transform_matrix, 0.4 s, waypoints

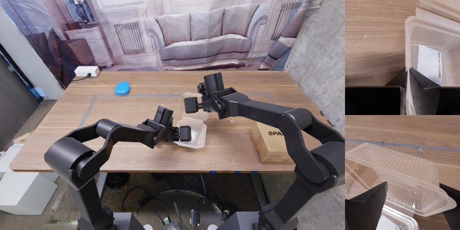R 458 -98 146, 74 15 -65, 16 -99 -3, 60. L 373 18 33, 54 -42 -73, -23 -91 36, 0. Camera -64 31 633, 68 0 -73, -1 -100 -1
right matrix: 0.650 0.162 0.742 0.458 0.081 -0.986 0.145 -0.098 0.756 -0.034 -0.654 0.146; gripper: 0.060
left matrix: 0.812 -0.226 0.537 0.373 0.027 -0.906 -0.422 0.018 0.582 0.358 -0.730 0.033; gripper: 0.000

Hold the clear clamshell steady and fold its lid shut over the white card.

right matrix: 0.666 0.147 0.731 0.417 0.190 -0.981 0.024 -0.087 0.721 0.123 -0.682 0.143
left matrix: 0.812 -0.226 0.538 0.373 0.028 -0.906 -0.422 0.018 0.583 0.358 -0.729 0.034
